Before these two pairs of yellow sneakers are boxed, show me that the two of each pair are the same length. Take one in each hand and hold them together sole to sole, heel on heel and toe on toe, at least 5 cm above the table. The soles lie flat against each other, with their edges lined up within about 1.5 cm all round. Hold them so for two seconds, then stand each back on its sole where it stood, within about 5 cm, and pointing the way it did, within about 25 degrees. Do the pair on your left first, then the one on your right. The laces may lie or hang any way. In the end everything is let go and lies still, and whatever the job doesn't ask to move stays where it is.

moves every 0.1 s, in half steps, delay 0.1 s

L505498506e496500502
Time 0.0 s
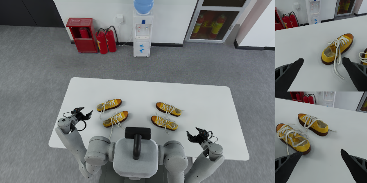C559 R607796344475560576595501530082e565775245 L404794384533557575592498461083e428783277

L518490520502506502500e489498511
L536480540506516503500e478496522
L554472559508522503500e465492534
L569468567507526505500e456486541
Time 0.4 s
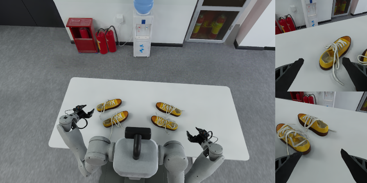C559 R607796344475560576595501530082e565775245 L409792390538556574589500455083e425782280

L582468570507530507500e451480547
L589470567505532510500e447474552
L593478561503532514500e444468556
L590486551500532516500e442460556
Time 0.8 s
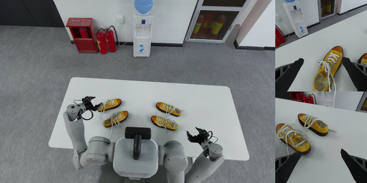C559 R607796344475560576595501530082e565775245 L427786403550555567578506437083e415778289

L580500538496530519500e440452557
L565512529494528521500e441446552
L548528517490524521500e442440546
L525538509490518523500e446436540
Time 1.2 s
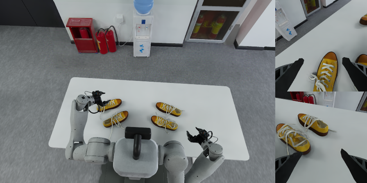C559 R607796344475560576595501530082e565775245 L443788410555564554561512422083e404769299

L502546500489514525500e451436531
L483550494487510526500e457436527
L467548491486504524500e462438520
L455546489488500521500e467442513
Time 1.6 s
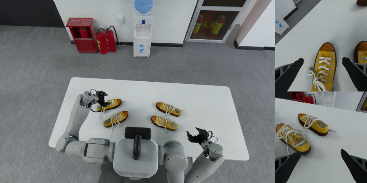C559 R607796344475560576595501530082e565775245 L444798410548577542552514416083e394756305

L446540487488498519500e473450509
L449532489490498517500e481460506
L459522492493496513500e486470503
L473512495497498508500e492480501
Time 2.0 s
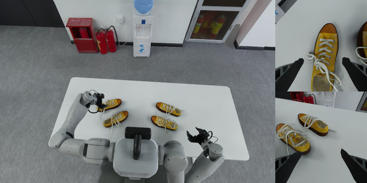C559 R607796344475560576595501530082e565775245 L435806407538585536551514415083e390747307

L488504497e496492500
L496498502
hold
hold
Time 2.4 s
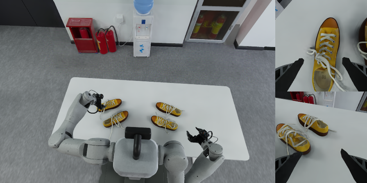C559 R607796344475560576595501530082e565776245 L433807407535586536551514415083e389745307

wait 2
R496502502e500502502
R489504511502498504500e499504506
R474508525503496510500e497510514
R462512538505492514500e497516524
R447512550508490515500e495520531
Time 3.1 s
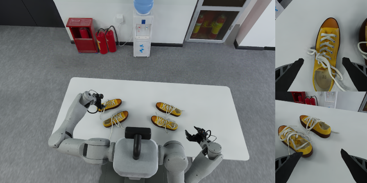C559 R604797348471558576595505532082e565777247 L432807407535587536551514415083e389745307

R432512559508488519500e492522537
R417512569508484521500e493524545
R402508579508480523500e491526553
R386500584511478525500e490526559
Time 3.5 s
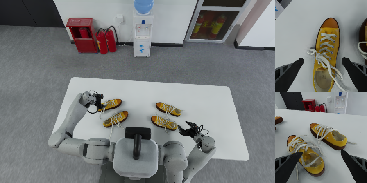C559 R589800360456549575589515542082e564781255 L432807407535587536551514415083e389745307

R370490588511474527500e487526566
R358480589511470525500e488524574
R344470587512466523500e488520580
R331460580512462523500e485516584
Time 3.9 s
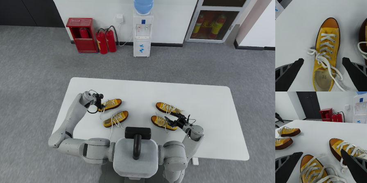C559 R561797378434534568575527560082e561786269 L432807407535587536551514415083e389745307

R320450571510460519500e485512590
R313442558510456515500e485506592
R309436542511454511500e484500596
R307434524513452505500e484494596
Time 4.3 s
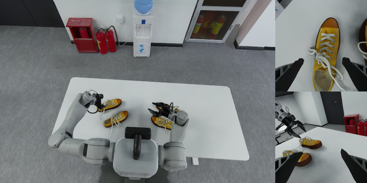C559 R524787391414520546550530581082e558788286 L432807407535587536551514415083e389745307

R310434506512450501500e484486598
R316442487512450495500e482480598
R324450468513450489500e482472594
R334462453512450483500e481466592
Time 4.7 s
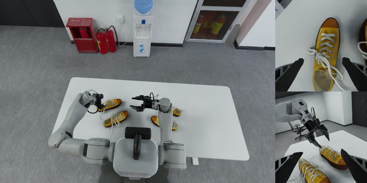C559 R485775391403518515519522596082e555785306 L432807407535587536551514415083e389745307

R351478443514452476500e483460588
R371496435515456472500e483456584
R390514433517458468500e484452576
R411530437518462464500e483446572
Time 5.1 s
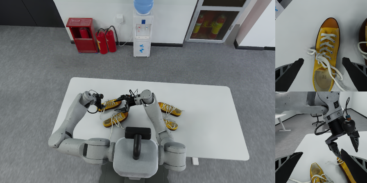C559 R456772379408535485489512599082e551777323 L432807407535587536551514415083e389745307

R434542445518466462500e485444568
R455554454520470460500e486444560
R474564466520474460500e486442554
R492566477520478460500e487444548
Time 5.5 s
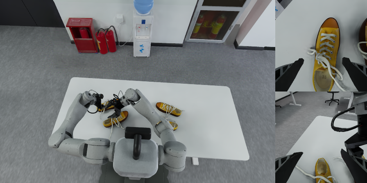C559 R443782368426561471468506594082e548766336 L432807407535587536551514415083e389745307

R507568491522484460500e488444541
R521564504522486460500e490446537
R530560515520488462500e489448533
R535552523521492466500e491452527
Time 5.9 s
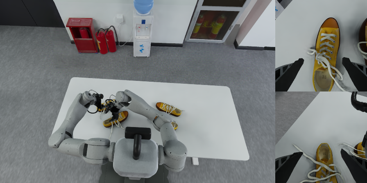C559 R446797366454585475457503590082e546754345 L432807407535587536551514415083e389745307

R539546528519494470500e494458523
R539538530517496472500e494462519
R535528530516498476500e493468515
R529520527512498483500e495474511
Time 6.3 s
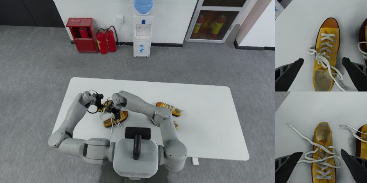C559 R454805372472595485455501589082e544746349 L432807407535587536551514415083e389745307

R522514520509498487500e497480508
R513508513505498491500e496488504
R505502506e498496502
hold
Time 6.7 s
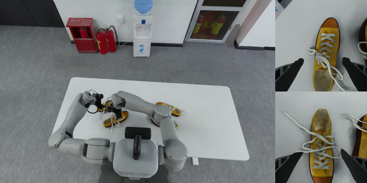C559 R457807375478597489454500589082e544743350 L432807407535587536551514415083e389745307

hold
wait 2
R498510500 L502512500498502498500
R496520498 L502522500496504498500
R495528494 L504526500496506498500
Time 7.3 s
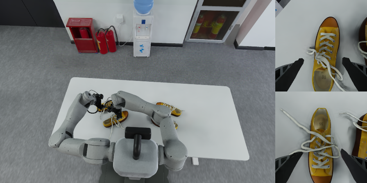C559 R457808375479597489454500589082e543743350 L432809407536587534550513415083e389746308

R495530494e500496502 L504524502498506498500
R495528494e500492504 L504524504498504498500
R502526502 L504524502496506498500
R498526498 L506524501496506498500
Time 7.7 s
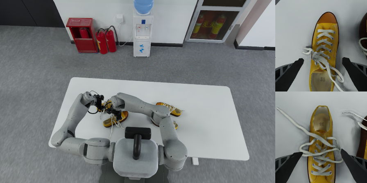C559 R456814374479597489454500589082e542744350 L433814407538587530547510412083e391748310

R496528496 L505522506496504498500
R495528494 L506524503496504498500
R495528494 L506522503498504498500
R498518496e498494502 L504512502
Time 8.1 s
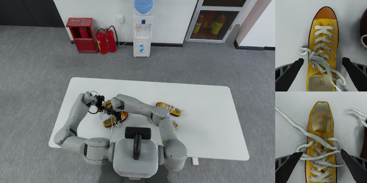C559 R455819374479597489454500589082e541745349 L434819407540588526544507411083e393750313

R498516496e498492502 L504512502498502500500
R500516504 L504516504498504500500
R498518498 L506516503
R498518496 L502512502498502498500
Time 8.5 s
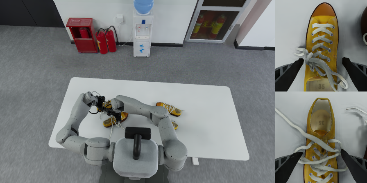C559 R455822374479597489454500589082e540745349 L435823407540588524542505410083e395752315

R498518496 L502512502
R498516496 L502512504500502498500
R498514496 L504512502
R498512496 L502510500498502500500
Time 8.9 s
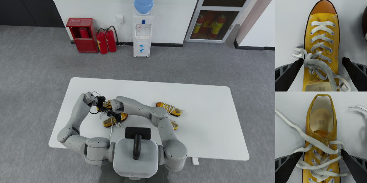C559 R454825373479597489454500589082e539746348 L435825408542588523541504409083e396753316

R498512496 L502510502
R498512498 L504508504
R498512498 L504506502500502498500
R498510496 L502506502
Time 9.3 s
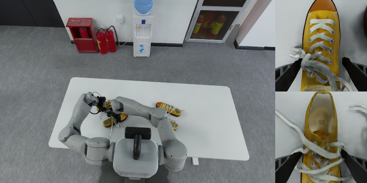C559 R454827373479597489454500589082e538747348 L436827408542588521540503409083e397754317

R498510496 L500506502
R498508498 L502504500
R500508498 L502506502498500500500
R500508498 L502508502
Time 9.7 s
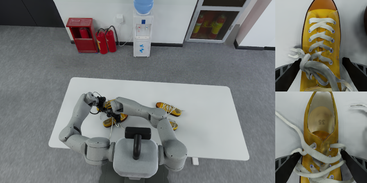C559 R454828373479597489454500589082e538748347 L436829408542588520540502408083e398754317

R498510496 L502506502
R498510496 L500506500
R498510496 L502508502500502498500
R498510498 L502508502
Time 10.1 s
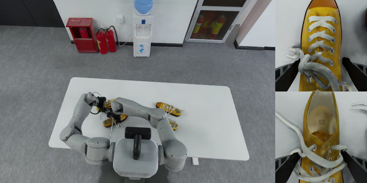C559 R453829373479597489454500589082e537748347 L436830408543588520540501408083e398755318

R498510496 L502506502
R500508498
R500504498
hold
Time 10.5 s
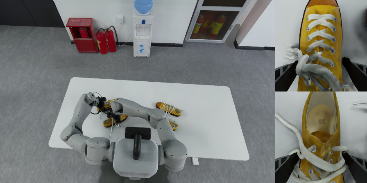C559 R453831373479597489454500589082e537749347 L436831408543588519540500408083e399755319

hold
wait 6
R500500500500500500460 L500500500498500500460
R500500500500500500460 L500500500498500500460
R500500498500500500460 L500500500500500500460
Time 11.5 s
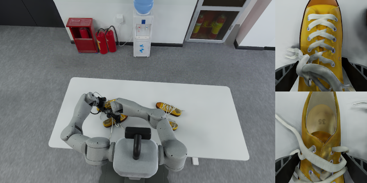C559 R453831373479597489454500589077e537749347 L436831408543588519539500408077e399755319

R500500498500500500460 L500500500500500500460
R500500500500500502460 L500500500500500500460
R500490500500498504490 L500488498498498498490
R500478500 L500476498498498496490
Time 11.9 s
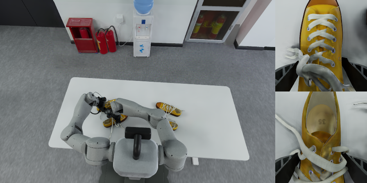C559 R453831373478597489453500588077e538749347 L436831408543588519540500408077e399755319

R498470502507494511490 L500468500493494489490
R499466508514490521490 L500466500488488481490
R503468506514488523490 L500466502488484479490
R500470502514486523490 L502466500486484477490
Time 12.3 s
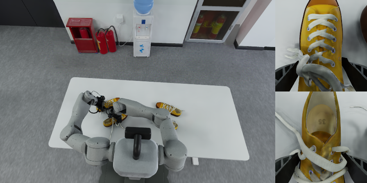C559 R454826373470595493449490586077e546750347 L437826406550585515545489411077e399754319

R498470502515486525490 L502466496485486475490
R500470504515488525490 L500466498486484477490
R502470504515488525490 L502468496486484477490
R502470504517486524490 L501468494485484475490
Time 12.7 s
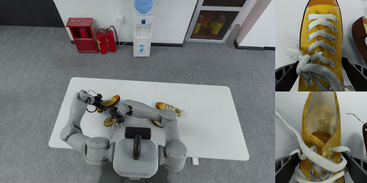C559 R454821373454589499444472578077e558752346 L437820405562577512551471419077e399754320

R503472506517486524490 L501472488483484476490
R502472504517486526490 L501474486483484476490e489488493
R505474506517486526490 L501474486483484474490e487486491
R505474506515486527490 L494478485484484478490
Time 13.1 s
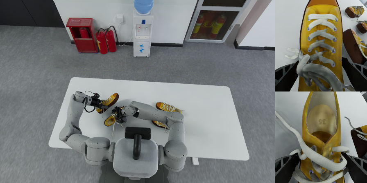C559 R454816374438578503443452567077e568754343 L438814402574566511553452430077e398753319

R505474508517488526490 L500476484483484476490
R507474509517488526490 L502476480481482474490
R507474505517486526490 L500478480481482474490
R505474510517486526490 L502480480483484474490
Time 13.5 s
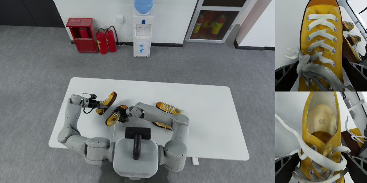C559 R455811374424564504448434554077e576755339 L439810399584553513551434444077e396753315

R505476510517486526490 L504480477483484474490e483492476
R507478513517488524490 L501480476483484474490e481488474
R509480513515488525490 L501486474482484478490
R507478511515488527490 L505486475481484476490
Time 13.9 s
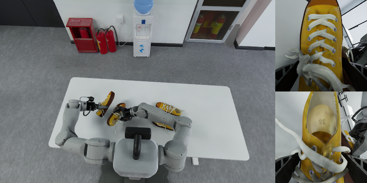C559 R456806375411546501458418538077e581757335 L440805394591537519542417462077e394753309

R507482513517488526490 L505484473481484474490
R507482513517488524490 L505486475483484476490
R506482515515488525490 L507486473483486476490e485488467
R499478514515488525490 L507488473483486476490e483482470
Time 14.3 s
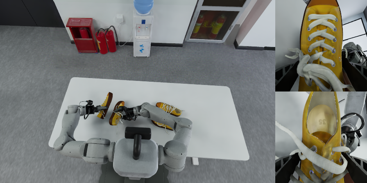C559 R457803376405531496469408525077e581758334 L441803391594524526530408476077e393754303

R499488512508496515490 L502496482491492487490
R497488510507496513490 L506496483491492489490
R495484509512490517490 L509486487490490483490
R495484511510492517490 L508490483490492485490
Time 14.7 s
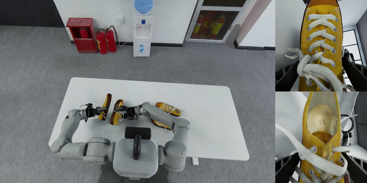C559 R457801377402519491479403516077e578760334 L443801387594516531521403486077e390752298

R495488513508496515490 L507492487491492487490e489482489
R493490509507494513490 L509490487492492485490e487478493
R491490507507494513490e474492519 L507496487493494489490
R493490509505496512490e478486520 L509494489493494491490
